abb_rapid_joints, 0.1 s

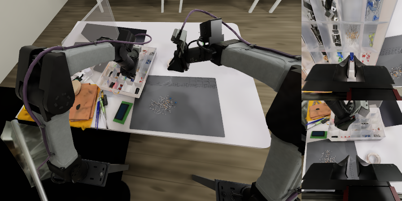R joints 21 127 100 -16 -51 -36, 471 -7 123, 16 89 -43, 98 -18 0, 22. L joints -15 126 95 -36 -2 -5, 464 189 29, 39 -6 -92, -17 -99 0, 13. Camera 62 2 564, 45 12 -89, 13 -99 -7
T_ROB_R: MoveAbsJ [20.7,126.8,99.7,-16.0,-50.8,-35.8], vmax, fine, tool0;
T_ROB_R: g_MoveTo 22.1;
T_ROB_L: MoveAbsJ [-14.9,125.7,95.1,-36.1,-2.3,-4.8], vmax, fine, tool0;
T_ROB_L: g_MoveTo 12.6;

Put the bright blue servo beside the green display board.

T_ROB_R: g_MoveTo 21.6;
T_ROB_L: MoveAbsJ [-15.0,125.5,95.2,-36.8,-2.4,-5.1], vmax, fine, tool0;
T_ROB_L: g_MoveTo 0.0;
